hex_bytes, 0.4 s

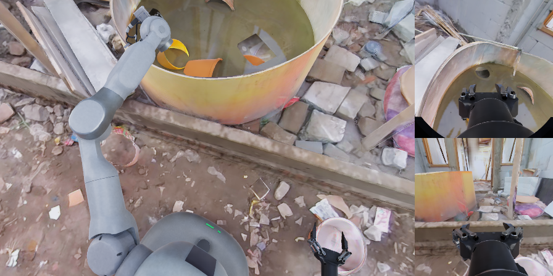R 443 895 -14, 30 29 91, 95 0 -31, 97. L -241 742 818, -24 57 78, 78 -37 51, 57. Camera 1411, 0 94 35, 100 0 0

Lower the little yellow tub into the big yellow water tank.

8008008008008008000008E77D23F767669F96C011
